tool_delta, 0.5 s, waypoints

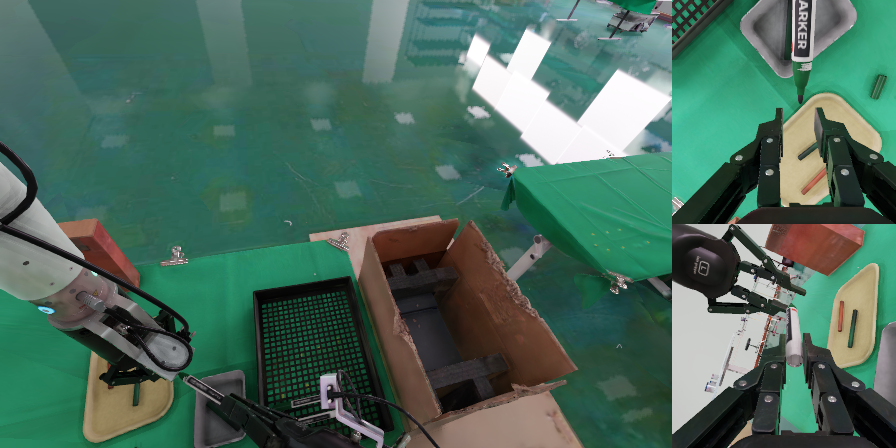R -129 570 96, -91 9 41, 23 92 30, 13. L -257 586 155, 8 100 -4, -42 0 -91, 26. Camera 778, 6 75 65, 100 -7 0

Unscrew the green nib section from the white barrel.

R500500500500500500487 L528499490500500500501
